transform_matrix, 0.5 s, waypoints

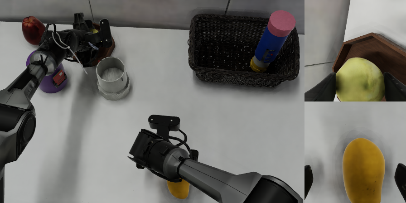R 260 -46 64, 17 -25 -95, -10 -97 24, 99. L 597 197 66, 60 -16 -79, -80 -20 -56, 53. Camera 16 -16 951, 41 3 -91, 7 -100 0
right matrix: 0.981 -0.098 0.166 0.260 -0.054 -0.966 -0.253 -0.046 0.185 0.239 -0.953 0.064; gripper: 0.099
left matrix: 0.071 -0.801 0.595 0.597 -0.966 -0.205 -0.160 0.197 0.250 -0.563 -0.788 0.066; gripper: 0.053

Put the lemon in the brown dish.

right matrix: 0.984 -0.141 0.105 0.260 -0.109 -0.957 -0.269 -0.059 0.138 0.254 -0.957 0.070; gripper: 0.100
left matrix: 0.070 -0.787 0.612 0.602 -0.965 -0.208 -0.157 0.198 0.251 -0.580 -0.775 0.068; gripper: 0.076
